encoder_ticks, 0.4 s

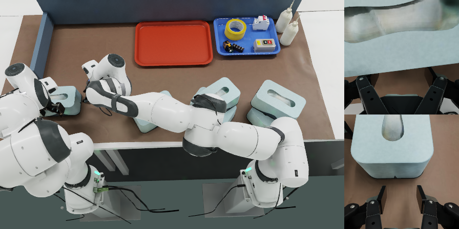R joints -95 -63 141 -61 69 137 -59, 353 409 49, 1 59 -81, 100 2 2, 50. L joints 21 -34 1 -171 0 135 33, 260 550 46, -5 0 -100, -11 -99 1, 79. Camera -292 11 1175, 43 -1 -90, -2 -100 0
970,1336,3647,1359,2835,3608,1372,50,2287,1656,2061,106,2050,3590,2418,79

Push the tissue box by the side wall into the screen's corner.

1007,1401,3646,1251,2839,3616,1337,50,2265,1795,2016,192,2013,3662,2305,79
